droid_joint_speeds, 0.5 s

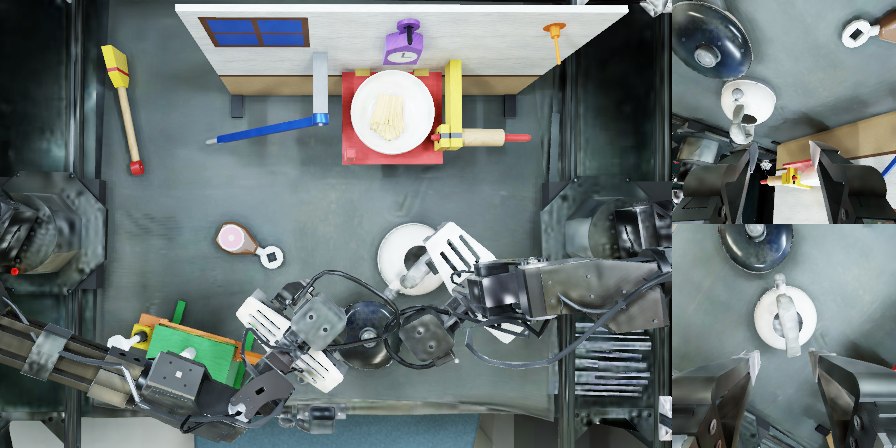R joints 8 -15 23 1 73 -30, -52 -166 207, -3 14 -99, 77 63 7, 40. L joints -26 15 2 41 67 -91, -90 3 180, 47 -44 -77, 65 76 -3, 52. Camera 1 2 868, 2 -2 -100, 1 -100 2

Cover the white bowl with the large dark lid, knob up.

[-0.04, -0.31, 0.19, -0.01, -0.11, 0.27, 0.36, -0.18, 0.27, -0.16, 0.10, -0.03, -0.13, 0.19]
